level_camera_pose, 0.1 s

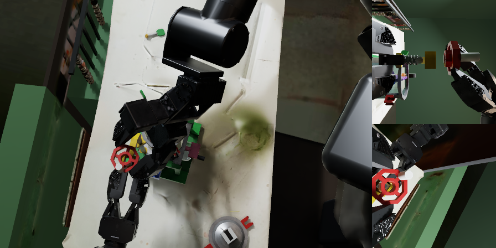R -127 808 173, -62 70 -34, -48 0 88, 56. L -127 914 169, 21 -15 97, 98 1 -21, 17. Camera 1105, 0 96 30, 100 0 0
R468702293438570466452500588056 L468729292521485597598501479017

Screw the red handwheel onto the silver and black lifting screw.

R469704294437570466452499588042 L468728292521485597598501479002
